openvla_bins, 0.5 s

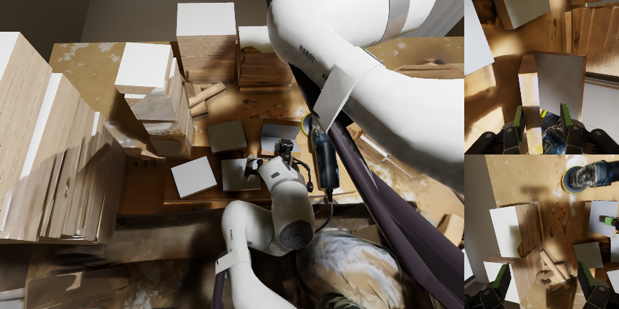R 163 -253 574, 9 4 100, -7 100 -3, 88. L 152 -18 815, 6 -53 84, 9 -84 -54, 48. Camera 822, 2 -38 -92

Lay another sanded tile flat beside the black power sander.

128 128 128 128 128 128 255 127 141 135 128 128 128 0
